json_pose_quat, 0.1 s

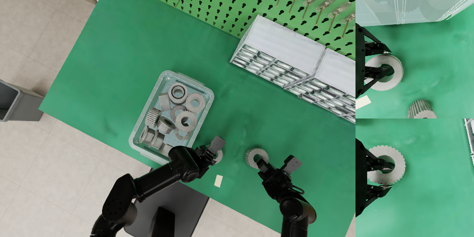R 612 -254 43, 34 -1 -94, -20 -98 -7, 39. L 546 33 48, 32 -17 -93, -20 -97 11, 34. Camera 567 216 967, 7 3 -100, 43 -90 0
{"right": {"position": [0.612, -0.254, 0.043], "rotation": [0.015, -0.979, 0.103, -0.174], "gripper": 0.039}, "left": {"position": [0.546, 0.033, 0.048], "rotation": [0.071, 0.979, -0.092, 0.169], "gripper": 0.034}}

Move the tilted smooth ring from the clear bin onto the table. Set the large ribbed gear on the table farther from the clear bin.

{"right": {"position": [0.613, -0.250, 0.042], "rotation": [0.019, -0.979, 0.103, -0.176], "gripper": 0.058}, "left": {"position": [0.546, 0.034, 0.046], "rotation": [0.071, 0.979, -0.091, 0.170], "gripper": 0.052}}
